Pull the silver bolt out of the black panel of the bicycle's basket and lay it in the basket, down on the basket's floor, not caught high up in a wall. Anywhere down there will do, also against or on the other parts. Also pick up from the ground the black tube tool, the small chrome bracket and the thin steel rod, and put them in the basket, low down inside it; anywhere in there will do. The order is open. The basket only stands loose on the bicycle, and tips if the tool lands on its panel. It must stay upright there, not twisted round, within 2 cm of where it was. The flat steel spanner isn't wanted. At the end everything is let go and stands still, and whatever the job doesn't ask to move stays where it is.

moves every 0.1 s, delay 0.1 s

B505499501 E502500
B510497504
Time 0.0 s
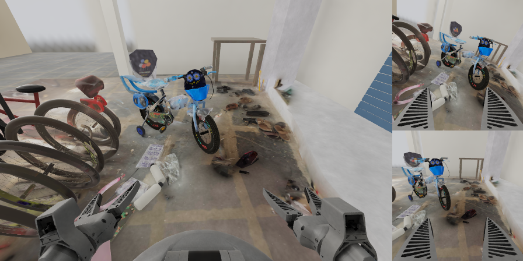C534 R570608329499534594600498502119e553561166 L441607328499532595594469512119e459562165 E500533

B515496506
B518495507
B520494508
B521494508
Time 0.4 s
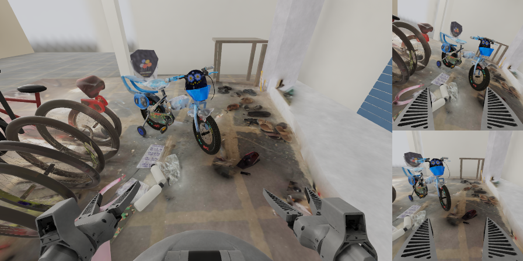C533 R571607331498534594600498503119e554560168 L441607330498532595594469513119e460561167 E500533

B521494508
B521493508
B521493508
B521493508
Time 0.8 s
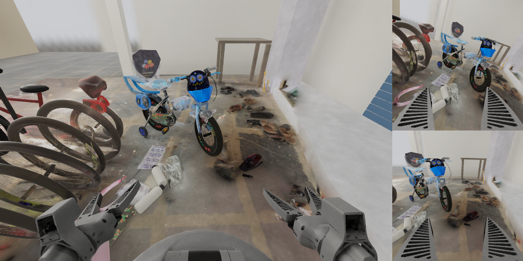C534 R571609329500534594600498501119e552562166 L442608330500532595594469511119e458563167 E500533

B521493508
B521493508
B521493508
B521493508
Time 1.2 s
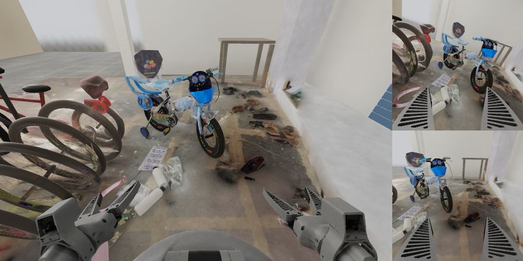C535 R566608329498534594600498503119e550561166 L437608328498532595594469513119e456562165 E500533

B521493508
B521493508
B521493508
B521494508
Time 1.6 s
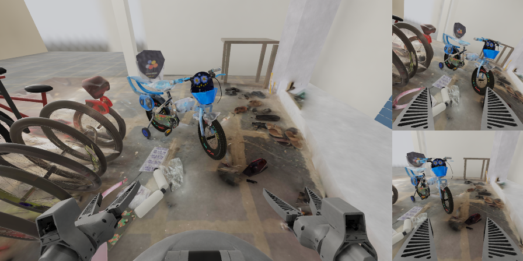C534 R569610328500534594600498501119e550563165 L440609329500532595594469511119e456564165 E500533

B521494508
B521494509
B521493509
B521493508
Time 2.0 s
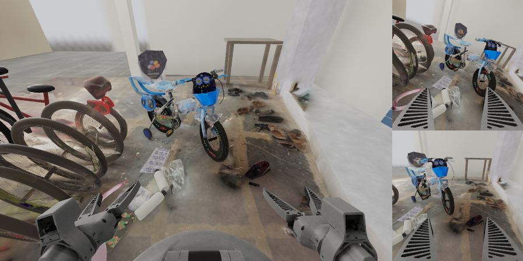C534 R567608328499534594600498502119e550561166 L438607328499532595594469512119e456562165 E500533

B521493508
B521493508
B521493508
B521493508
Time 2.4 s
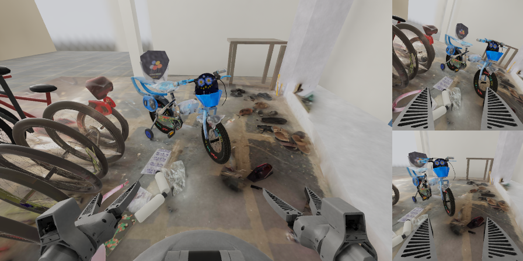C534 R570608328498534594600498503119e554561166 L441607327498532595594469513119e460562164 E500533

B521493508
B521493508
B521493508
B521493508
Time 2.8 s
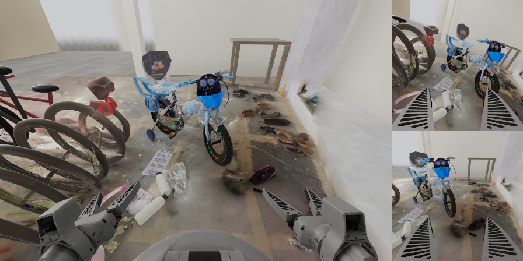C534 R571608329498534594600498503119e555560167 L442607328498532595594469513119e461561165 E500533

B521493508
B521493508
B521493508
B521493508
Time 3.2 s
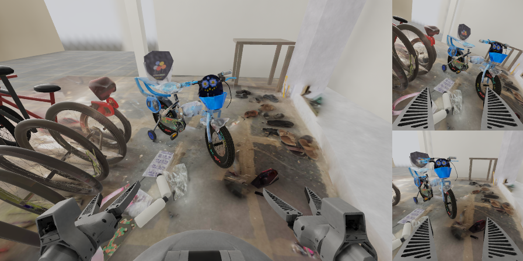C534 R569609330499534594600498502119e551562167 L440608330499532595594469512119e457563167 E500533

B521493508
B521493508
B521493508
B521493508
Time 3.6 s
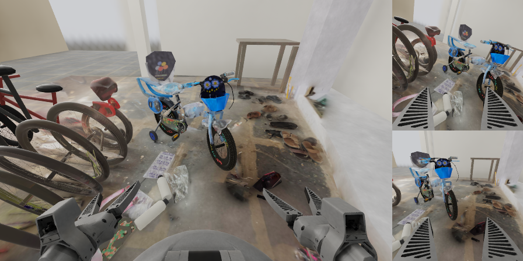C534 R567606332499534594600498502119e549559169 L438605332499532595594469512119e455560169 E500533

B521493508
B521493508
B521493508
B521493508
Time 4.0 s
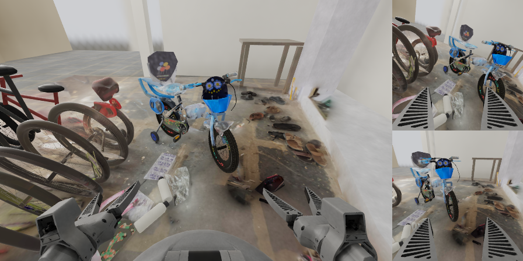C534 R569609330499534594600498502119e552562167 L440608330499532595594469512119e458563167 E500533

B521493508
B521493508
B521493508
B521493509
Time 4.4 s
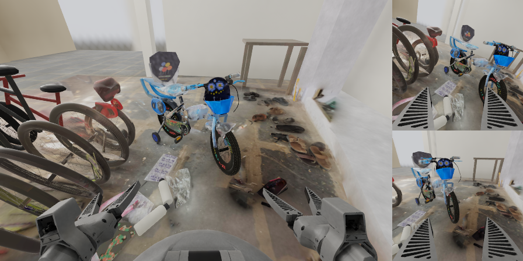C534 R569608327499534594600498502119e551561165 L440608327499532595594469512119e458562164 E500533

B521493508
B521493509
B521493508
B521493508
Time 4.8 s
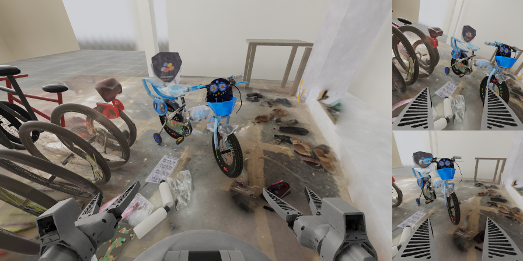C534 R566612329498534594600498503119e550565166 L437612327498532595594469513119e457566164 E500533

B521493508
B520493508
B520493508
B520493508
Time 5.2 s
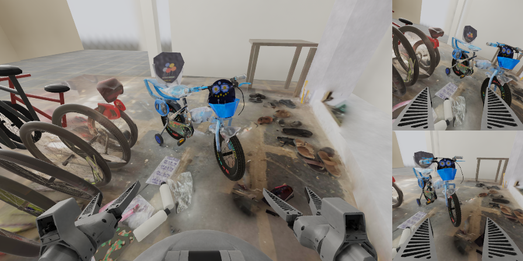C534 R569609329499534594600498502119e552562166 L439608328498532595594469512119e458563165 E500533

B521493508
B521493508
B521493508
B521493508
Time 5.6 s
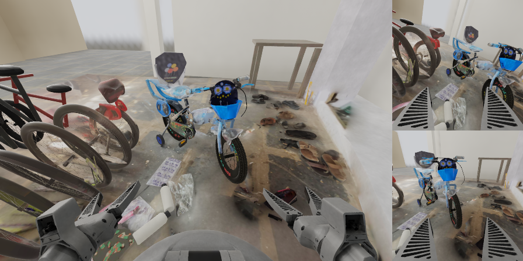C533 R570609331499534594600498502119e553562168 L441608330499532595594469512119e459563167 E500533

B521493508
B521493508
B521493508
B521493508
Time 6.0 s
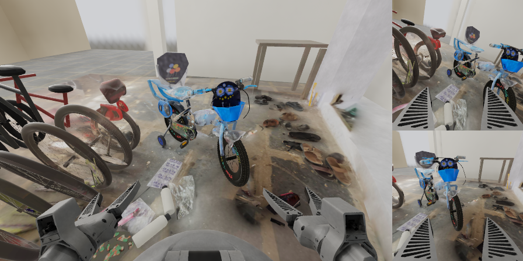C534 R568611325499534594600498502119e551564162 L438610324498532595594469512119e457565161 E500533

B521493508
B520493508
B520493508
B520493508
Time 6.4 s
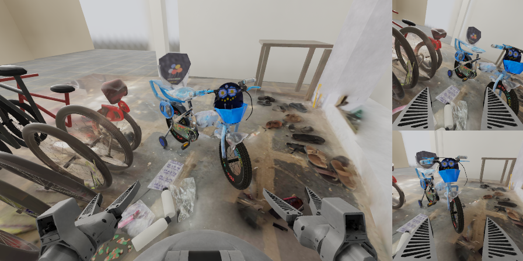C534 R569609329499534594600498502119e552562166 L440608328499532595594469512119e458563165 E500533

B520493509
B521493509
B521493508
B521493508
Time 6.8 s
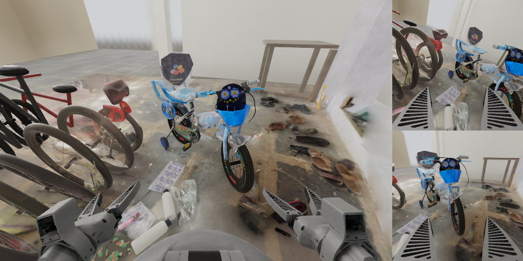C534 R570609327499534594600498501119e552562164 L441609327499532595594469511119e458563164 E500533

B521494508
B521494508
B521494508
B521494508
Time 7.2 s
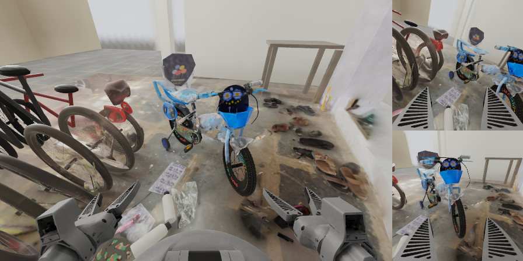C534 R568610328499534594600498502119e550563165 L438609328499532595594469512119e456564165 E500533

B521494508
B521494508
B521495508
B521495508
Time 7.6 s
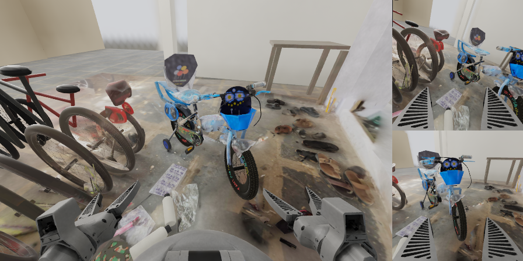C534 R568610325499534594600498502119e550563162 L439609325499532595594469512119e456564162 E500533

B521495508
B521495508
B521496508
B522496508
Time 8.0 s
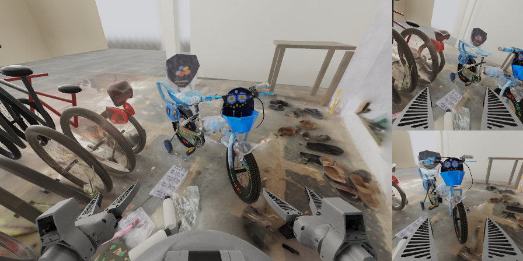C534 R568609328498534594600498503119e551562165 L439609327498532595594469512119e457563164 E500533

B522496508
B522496508
B522496508
B522496508
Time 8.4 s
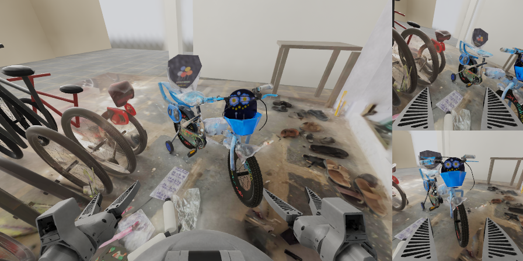C533 R571608331499534594600498502119e554561168 L441607330498532595594469512119e460562167 E500533

B521496508
B521496508
B521496508
B522496508
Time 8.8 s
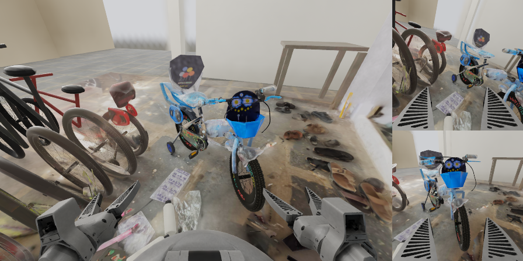C533 R573608334499534594600498502119e555561171 L444607334499532595594469512119e461561171 E500533

B522496508
B522496508
B522496508
B522497508
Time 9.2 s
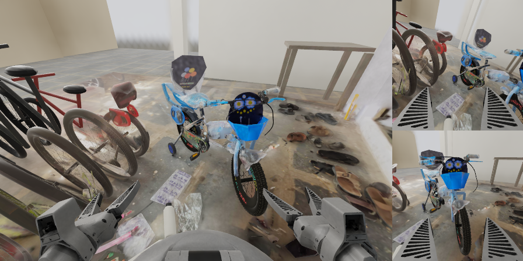C534 R569610329499534594600498502119e552563166 L439609328498532595594469512119e458564165 E500533

B522497508
B522497509
B522496508
B522496508
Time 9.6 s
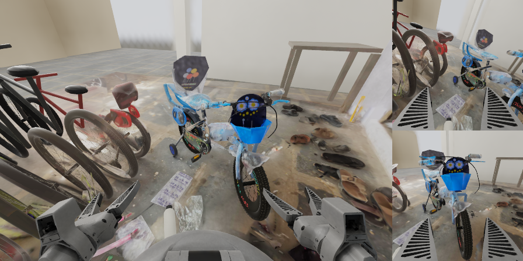C533 R569608328499534594600498502119e551561166 L439607329499532595594469512119e457562165 E500533

B521496508
B521496508
B521496508
B522496508
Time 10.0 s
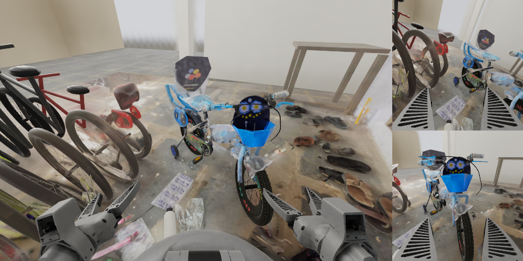C533 R571607327498534594600498503119e555560164 L442606325498532595594469513119e461560162 E500533

B522496508
B522496508
B522496508
B522496508
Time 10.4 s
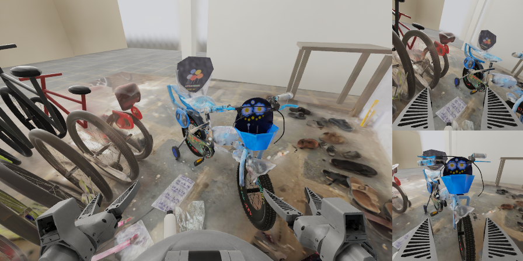C533 R572609332498534594600498503119e556562169 L443608331498532595594469513119e462563168 E500533

B522496508
B522496508
B522496508
B517497506
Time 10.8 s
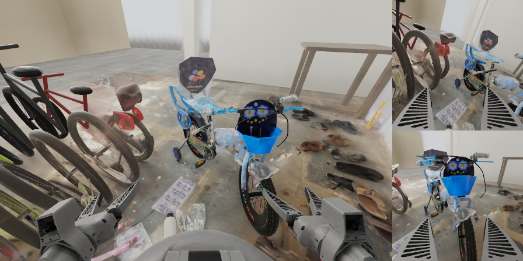C534 R569611328499534594600498502119e551564165 L440610328499532595594469512119e457565165 E500533

B512499504
B507500502
hold
hold
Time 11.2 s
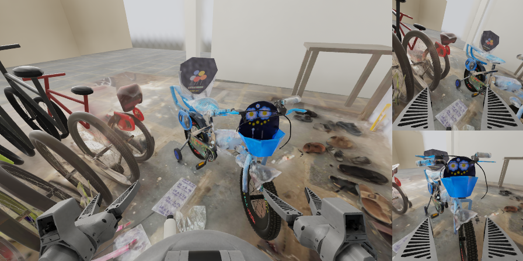C534 R565607331499534594600498502119e549560168 L436606330498532595594469512119e455561167 E500533

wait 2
R504489505499496498484
R508480510498493497484
R511466517498488496467
R513458522498485495475
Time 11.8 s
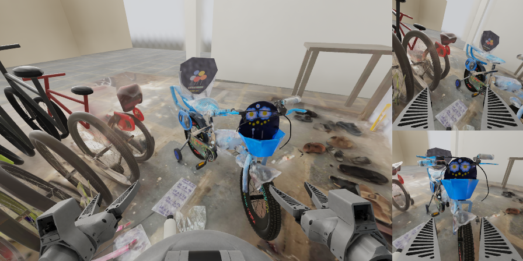C534 R569602333493537593599494510094e555568174 L436606330498532595594469512119e455561167 E500533

R510452529498486494460
R508450533498487493470e597572616
R503450539498489493471e608541639
R501453544498491492488
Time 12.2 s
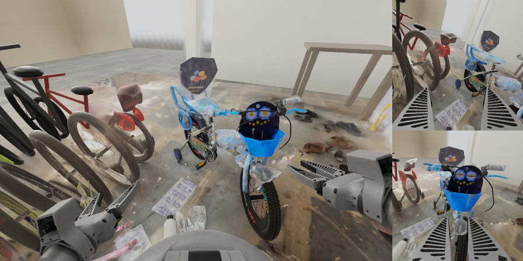C534 R573588343479544587595490528037e581593203 L436606330498532595594469512119e455561167 E500533

R499462542498497491493
R495471540497500492500e582436557
R493476538496502493500e572427546
R490478541496504494500e563418541
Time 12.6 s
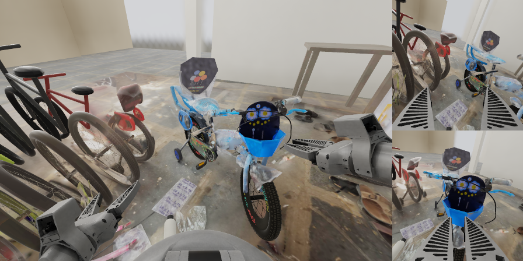C534 R571578353477547585593485533027e608588230 L436606330498532595594469512119e455561167 E500533

R489485542495506495500e549417541
R489492536496505496500e531431537
R489499533498505497500
R488507533498506499500
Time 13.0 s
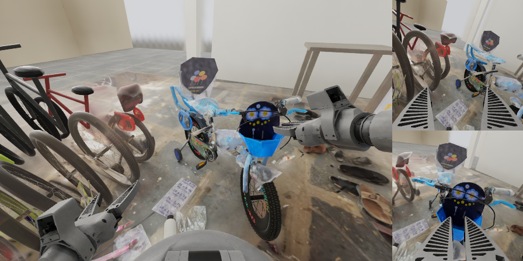C534 R566573370486553584594481528027e627559246 L436606330498532595594469512119e455561167 E500533

R491505524499504500500
R493508523500504501500
R494517525499506502500
R497512521500505501500
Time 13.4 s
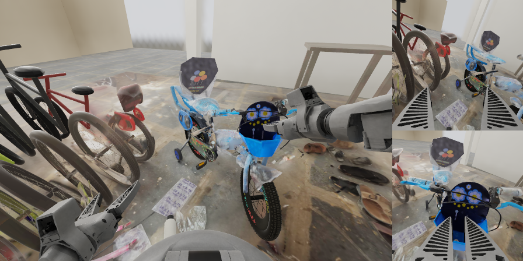C534 R563577379490554583596482523027e629547254 L436606330498532595594469512119e455561167 E500533

R496495527504505502500e497511529
R494489530505505503500e493521531
R493487529506505503500e488532531
R491483526506503503500e485531527
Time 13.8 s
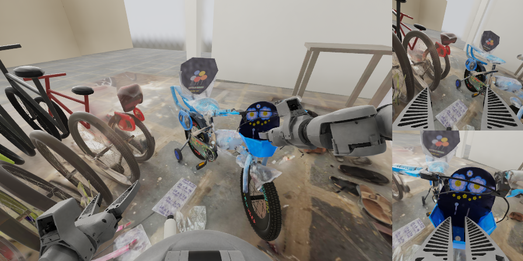C534 R563589385496558581598484516027e628551262 L436606330498532595594469512119e455561167 E500533

R492489516503501502500
R496499509
R498501508501502501500
R499503507
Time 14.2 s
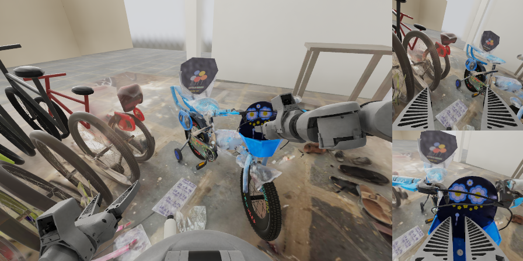C534 R561587390497556583598486513027e624560269 L436606330498532595594469512119e455561167 E500533

R499499507
R499500506
R499502505500502501500
R499502504e503491503
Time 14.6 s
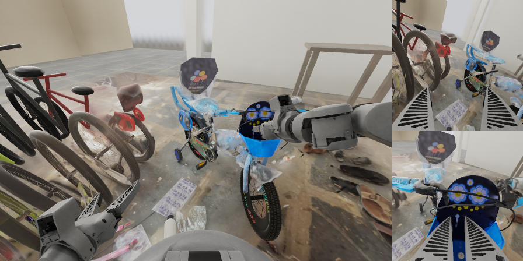C534 R560589392498556583598487512027e623561270 L436606330498532595594469512119e455561167 E500533

R502491508502502501500
R500496504
R501497502
R501498501
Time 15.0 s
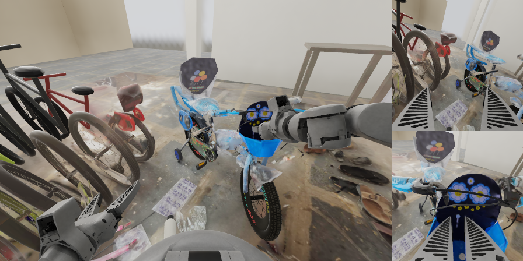C534 R560589393499555583599487510027e623558271 L436606330498532595594469512119e455561167 E500533

hold
hold
hold
R499506506
R499512512
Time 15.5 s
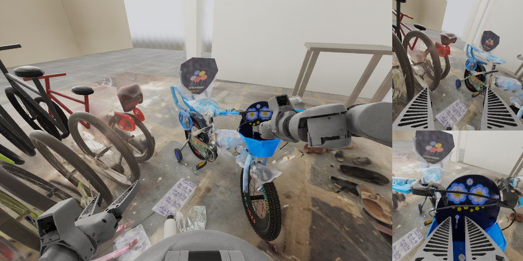C534 R561589394499555583599487510027e623558272 L436606330498532595594469512119e455561167 E500533

R499514516
R499515516
R499513513
R498511511
